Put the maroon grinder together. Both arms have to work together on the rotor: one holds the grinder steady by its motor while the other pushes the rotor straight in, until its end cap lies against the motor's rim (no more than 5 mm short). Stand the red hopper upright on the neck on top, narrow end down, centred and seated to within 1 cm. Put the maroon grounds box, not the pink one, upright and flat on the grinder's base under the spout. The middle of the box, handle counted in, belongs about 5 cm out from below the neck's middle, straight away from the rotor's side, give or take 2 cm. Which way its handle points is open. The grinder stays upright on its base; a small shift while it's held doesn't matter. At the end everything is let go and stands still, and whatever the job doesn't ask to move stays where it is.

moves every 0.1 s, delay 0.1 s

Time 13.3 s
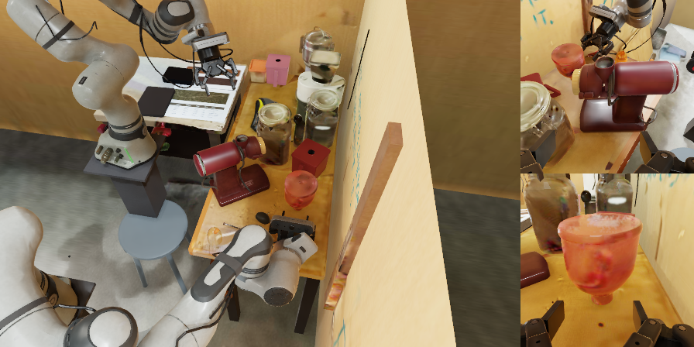C551 R530754413521536591597500477075e426689294 L469699497531565431409500459088e341607516

hold
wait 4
R501506508502501500500
R503513517503502499500
R506519525503503498500
R509519528503504499500
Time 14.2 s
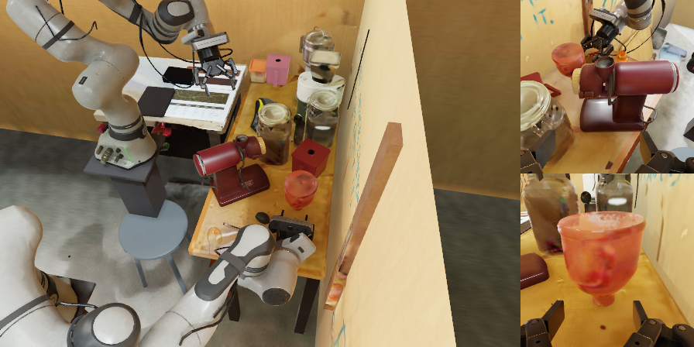C551 R530758418523533592597500475075e428689298 L469699497531565431409500459088e341607516

R509514523502503499500
R508512518
R507509516
R507509517
R506508517
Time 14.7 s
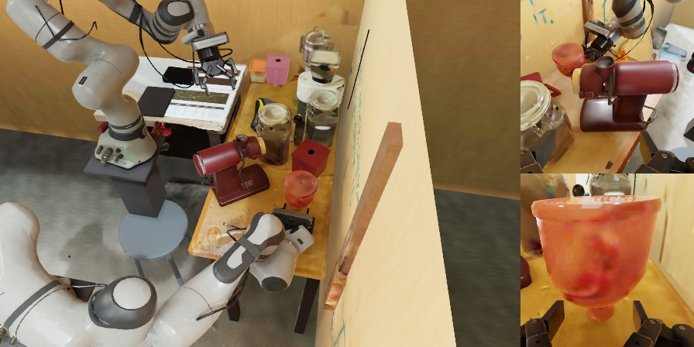C551 R533764428526531591596500473075e433690309 L469699497531565431409500459088e341607516

R506507515
R505506512
R505505510
R505504510e505493518
R504503511e506492519
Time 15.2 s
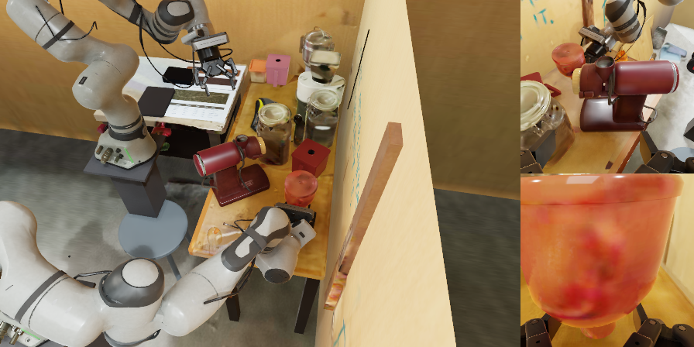C551 R535766435526531591596500473075e435690317 L469699497531565431409500459088e341607516

R504501507
R502501503
R500503498501501500460
R500501499501501500460
R500500501501500500460
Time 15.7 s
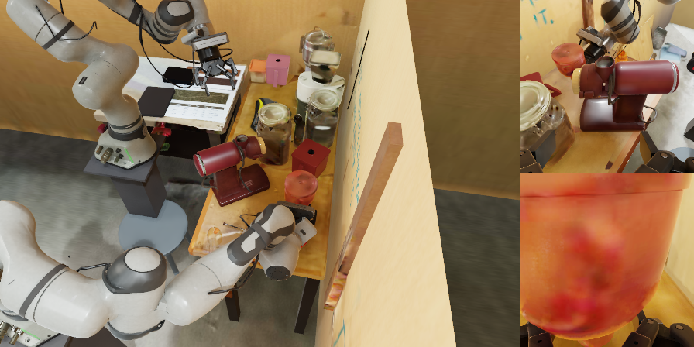C551 R536767436526531591596500472067e436688321 L469699497531565431409500459088e341607516

R501500500500500500460
R501500500500500500460
R500500500500500500460
R500500500500500500460
R500500500
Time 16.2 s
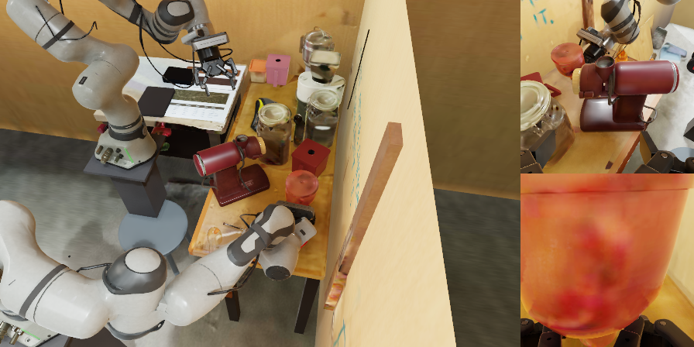C551 R536767436526531592596500472053e436687320 L469699497531565431409500459088e341607516

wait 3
R500489500
R500478500
R499470499
R499470499e505469494
R498485499e503479499
R499495500
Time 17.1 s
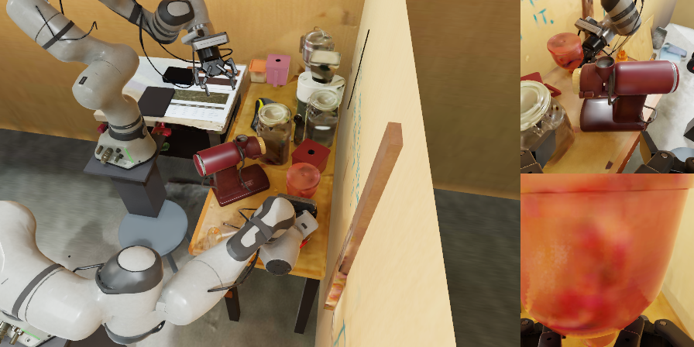C551 R536755436527530591596500472053e437681318 L469699497531565431409500459088e341607516

R498503501
R499504500
hold
R501498500
hold
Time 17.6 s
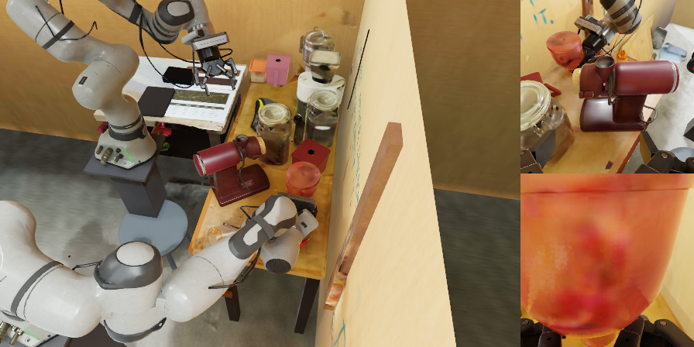C551 R536755436527530591596500472053e437677318 L469699497531565431409500459088e341607516

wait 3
R497485501
R494469502
R491450502
R489445501
R487445501
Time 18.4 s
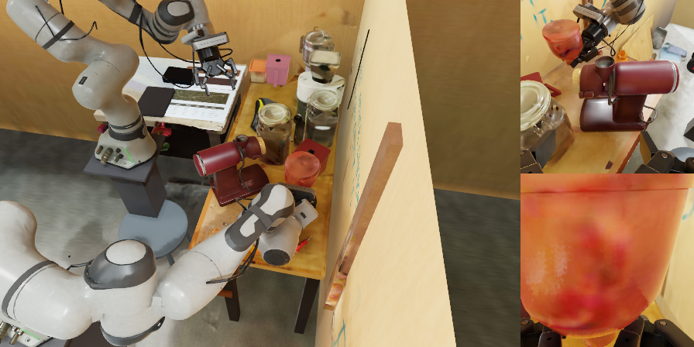C551 R534741438526530592596500472053e437669315 L469699497531565431409500459088e341607516

R488446501e494458489
R487446502e493458491
R487445503
R480449507
R475453510
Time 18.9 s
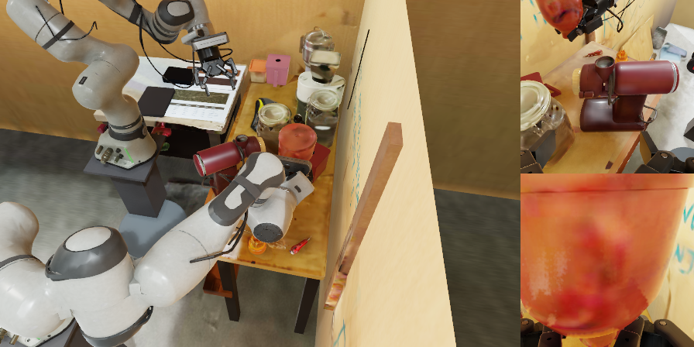C551 R527710440526530592596500473053e433648310 L469699497531565431409500459088e341607516

R468464515500495501490
R465473518500490501490
R462485519500487501490
R462492520499488500490
R459498522499488500490
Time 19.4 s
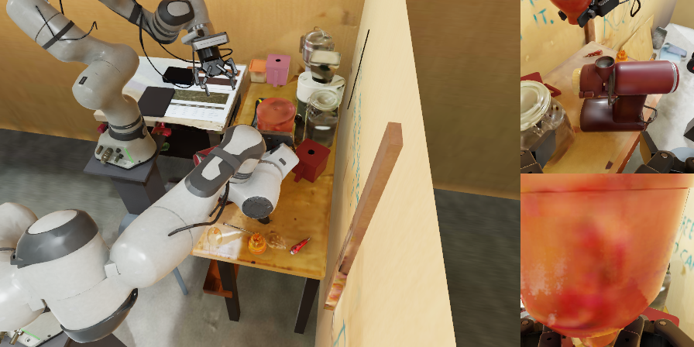C551 R508698450511531595599500489053e430636310 L469699497531565431409500459088e341607516

R460499524500489500490e501498505
R461499524500489500490
R461500523500489500490
R471503517500492501490
R481507512499495501490
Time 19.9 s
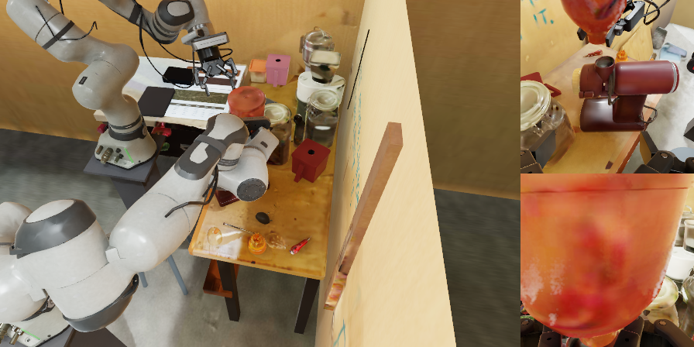C551 R489698461493531595600500507053e430635313 L469699497531565431409500459088e341607516

R492514504
R497517502
R502511500
R502503500
R502497501
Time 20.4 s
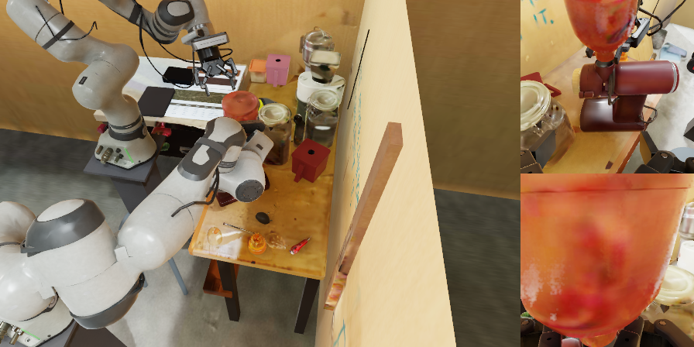C551 R485704463490531594599501510053e431637314 L469699497531565431409500459088e341607516

R500498501
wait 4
R500503499
R500507499
R499510499
R499511499
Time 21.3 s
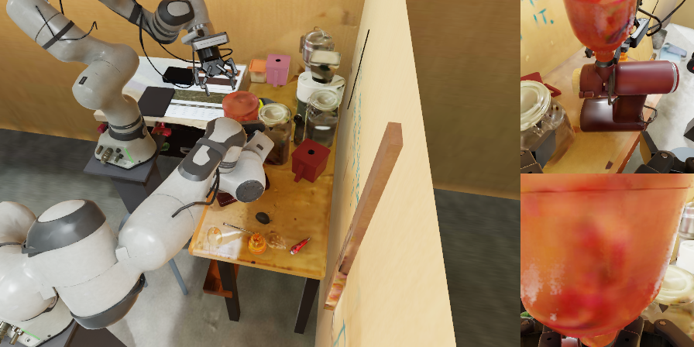C551 R485706462490531594599501510053e432638314 L469699497531565431409500459088e341607516

R499507500
R500505501
R500504501
R500505501
R501503500
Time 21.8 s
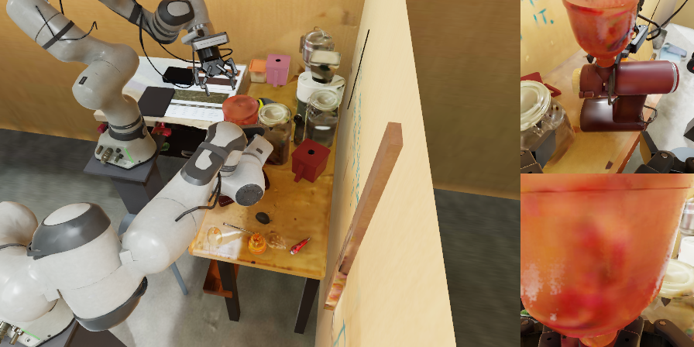C551 R485708462490532594599501510053e432639314 L469699497531565431409500459088e341607516

hold
hold
hold
hold
R500500501500500499527
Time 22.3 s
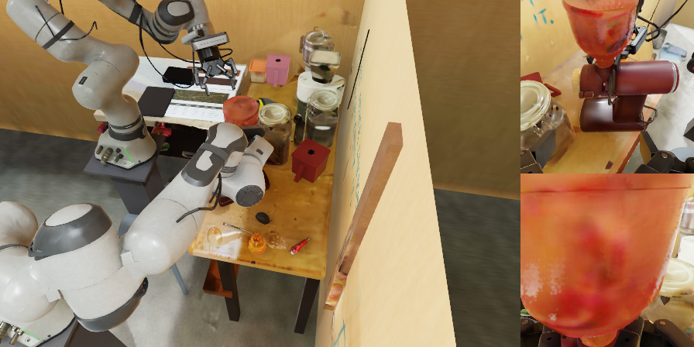C551 R485708462490531594599501510053e432640314 L469699497531565431409500459088e341607516

R500500500500500499527
R500500500500500500527
R500500500500500500520
R500501500500500500510
hold
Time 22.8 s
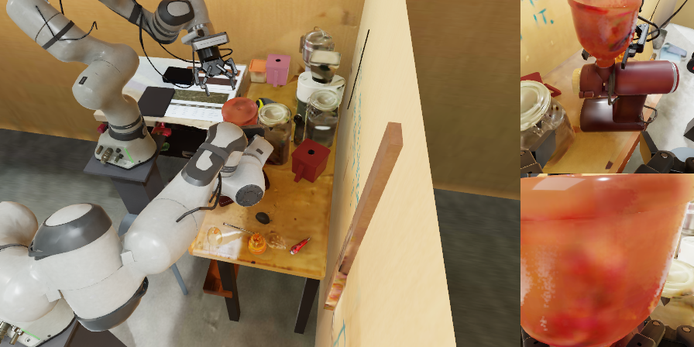C551 R485708462490531594599500510080e432640313 L469699497531565431409500459088e341607516

R501500489
R502499478
R502498469
R500497469
R501497466
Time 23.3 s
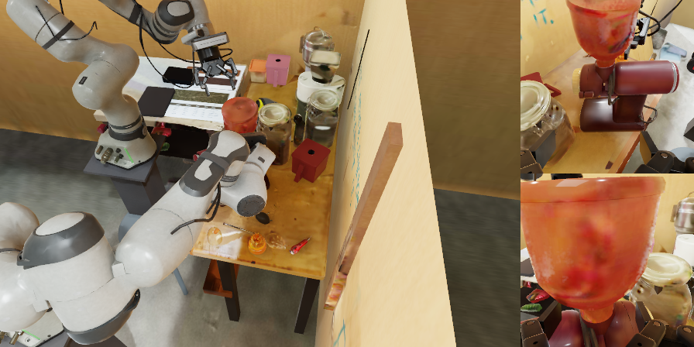C551 R487708452491531595600500510080e429638307 L469699497531565431409500459088e341607516

R501497460
R512498457497502500469
R520500460495505501469
R535506479488512501472
R545510492484517501482
